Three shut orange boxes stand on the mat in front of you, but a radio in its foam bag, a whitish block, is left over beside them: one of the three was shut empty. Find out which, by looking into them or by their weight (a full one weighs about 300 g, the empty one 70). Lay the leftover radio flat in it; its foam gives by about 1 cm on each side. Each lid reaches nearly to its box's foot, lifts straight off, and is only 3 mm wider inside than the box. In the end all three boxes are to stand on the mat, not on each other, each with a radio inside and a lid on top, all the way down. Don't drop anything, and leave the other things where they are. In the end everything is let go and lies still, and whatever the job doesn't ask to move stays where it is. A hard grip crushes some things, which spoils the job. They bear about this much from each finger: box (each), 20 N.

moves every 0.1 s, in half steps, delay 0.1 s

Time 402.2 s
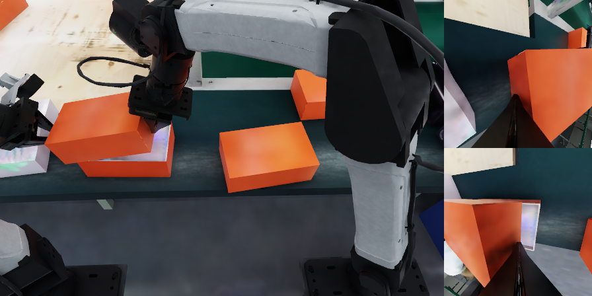C556 R468611338467594501594533500000 L420618339559577525580441493000

R469466512507498515500 L507492501
R472470509506498514500 L510492501
R475478506504498513500 L513494498
R480484503504498510500 L515496496497502494500
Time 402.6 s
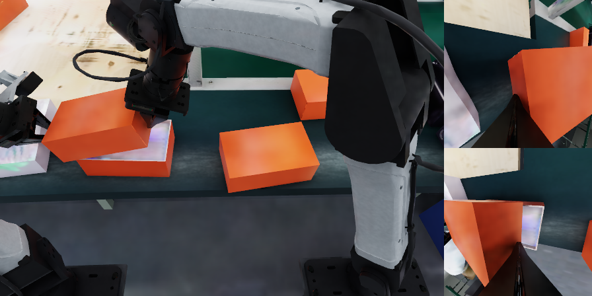C556 R466608339465594503594535500000 L419618340557578525581442493000

R482486502503498508500 L515496493497502494500
R482488502503498508500 L515496493497502494500
R483488503503498508500 L514496494497502494500
R483488503503498508500 L514496494497502494500
R483488503503498508500 L514496494497502494500
R483488503503498508500 L515496493497502494500
R484488502503498508500 L515496493497502494500
R484488502503498508500 L515496493497502494500
R484488502503498508500 L515496493497502494500
R484490502503498508500 L515496493497502494500
R484488502503498508500 L515496493497502494500
R484490502503498508500 L515496493497502494500
R494498497519496512500 L528500500511500494500
R504506493534496516500 L544502506525498494500
R521510495531498516500 L557500505524498493500
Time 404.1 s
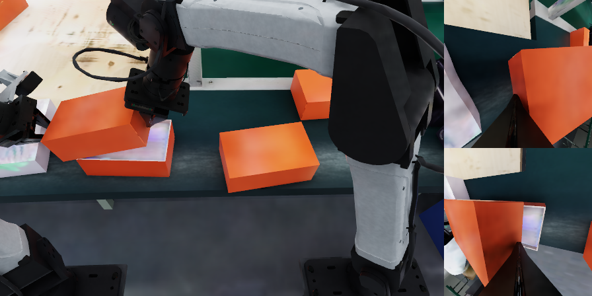C556 R467609337462592507592538502000 L420619339557578527582443491000

R530510512523500511500 L561488509520500494500
R520512525514502511500 L553478515515500493500
R519522527510500507500 L551480511511500489500
R510528521507500507500 L544482506510500487500
